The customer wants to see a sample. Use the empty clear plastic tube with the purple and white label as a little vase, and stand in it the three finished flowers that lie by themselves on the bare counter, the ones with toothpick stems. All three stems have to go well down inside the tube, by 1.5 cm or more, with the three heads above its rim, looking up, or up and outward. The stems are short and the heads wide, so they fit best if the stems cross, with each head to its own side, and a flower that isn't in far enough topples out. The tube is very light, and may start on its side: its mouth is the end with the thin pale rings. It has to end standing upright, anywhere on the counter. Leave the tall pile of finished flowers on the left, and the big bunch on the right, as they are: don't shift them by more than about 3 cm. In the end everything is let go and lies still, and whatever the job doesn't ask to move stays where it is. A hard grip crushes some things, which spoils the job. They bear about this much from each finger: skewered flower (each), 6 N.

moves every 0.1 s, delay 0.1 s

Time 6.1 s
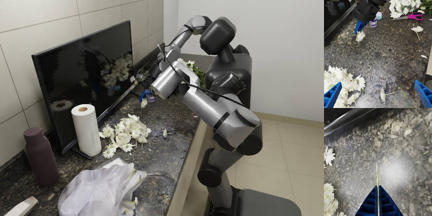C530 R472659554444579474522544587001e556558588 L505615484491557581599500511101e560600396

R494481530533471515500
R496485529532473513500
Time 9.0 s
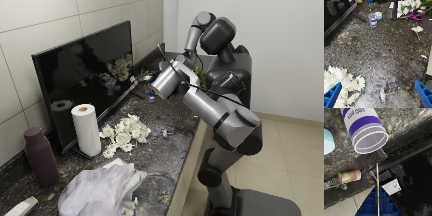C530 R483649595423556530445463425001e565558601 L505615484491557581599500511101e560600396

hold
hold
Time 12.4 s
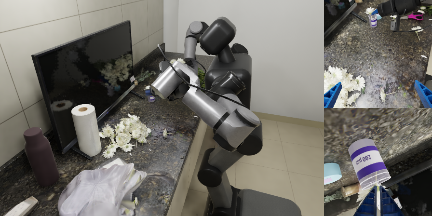C530 R488660588423556530444463426004e557573608 L505615484491557581599500511101e560600396

R520487493
R523481489496503492513
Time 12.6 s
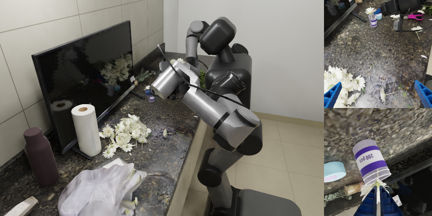C530 R493657586423557530444463426004e559571608 L505615484491557581599500511101e560600396

R526478486493506484513
R529473477491509482507
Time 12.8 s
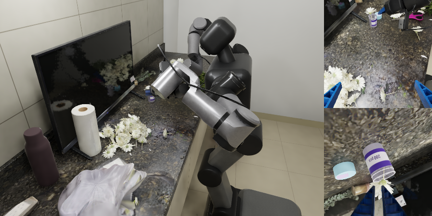C530 R500655584434569531435468431015e564565607 L505615484491557581599500511101e560600396

R536478474490511478500
R542485471490512475500
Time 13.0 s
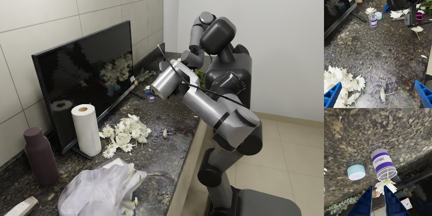C530 R508652580449580531425476439016e568558605 L505615484491557581599500511101e560600396

R546490471490515473500
R547500474491515472500
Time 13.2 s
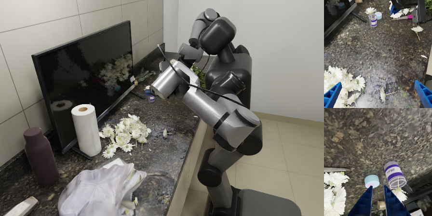C530 R519650574471591529415489449016e569556602 L505615484491557581599500511101e560600396

R546508478492515472500
R547520486493515471500
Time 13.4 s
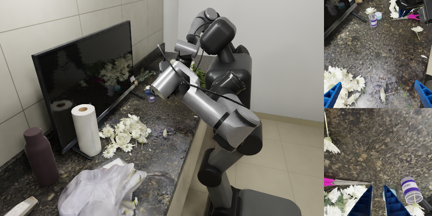C530 R529652569493597525409504459016e566556600 L505615484491557581599500511101e560600396

R547527491494515470500
R539530498496513475500
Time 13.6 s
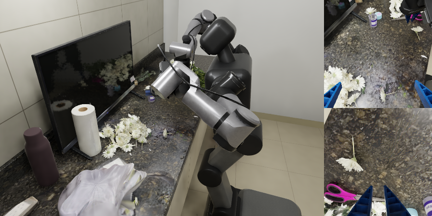C530 R539657567516597519408522468016e562560600 L505615484491557581599500511101e560600396

R529529503498510481500e482519498
R516517503499505490500e490509497
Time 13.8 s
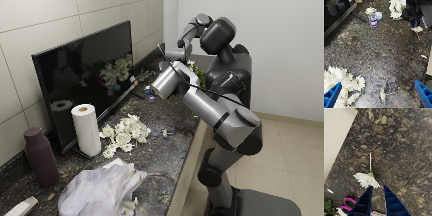C530 R545662567531594516410534474016e558564600 L505615484491557581599500511101e560600396

R504506502501501497500
hold
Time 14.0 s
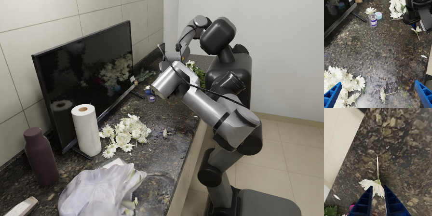C530 R546664567533593515410536475016e557565600 L505615484491557581599500511101e560600396

hold
hold
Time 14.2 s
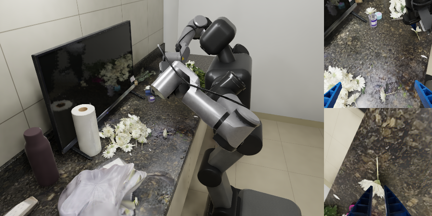C530 R546664567533593516410536475016e557565599 L505615484491557581599500511101e560600396

hold
R504513503498503496500
R509526505497505492500
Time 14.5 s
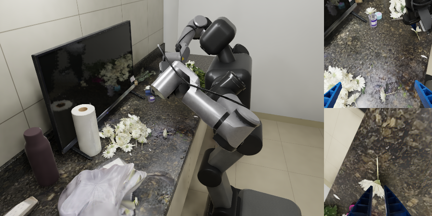C530 R546665568535593514411538475016e556567600 L505615484491557581599500511101e560600396

R511528505497505492500
R510524504498504494500
